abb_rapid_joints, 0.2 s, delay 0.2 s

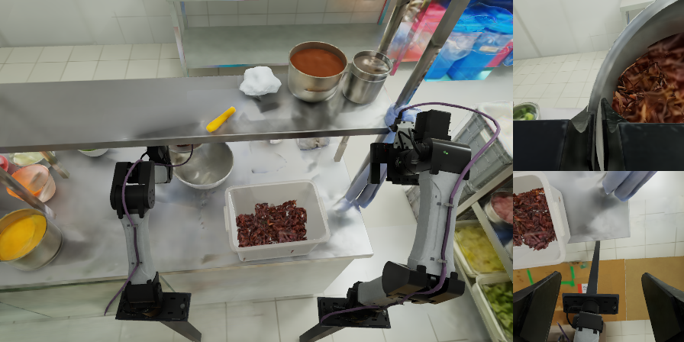R joints -10 85 111 -87 -6 -9, 277 -339 450, 51 1 -86, 0 -100 -2, 87. L joints 5 133 75 67 -11 15, 619 391 271, 95 27 15, 30 -93 -22, 4. Camera -162 16 1117, 56 -1 -83, 2 -100 3
T_ROB_R: MoveAbsJ [-10.2,84.7,111.5,-86.6,-6.0,-8.8], vmax, fine, tool0;
T_ROB_R: g_MoveTo 87.0;
T_ROB_L: MoveAbsJ [4.6,133.2,75.5,66.8,-11.2,14.8], vmax, fine, tool0;
T_ROB_L: g_MoveTo 4.4;

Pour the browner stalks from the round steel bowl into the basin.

T_ROB_L: MoveAbsJ [3.1,134.9,74.8,78.8,-7.7,35.3], vmax, fine, tool0;
T_ROB_L: g_MoveTo 0.0;
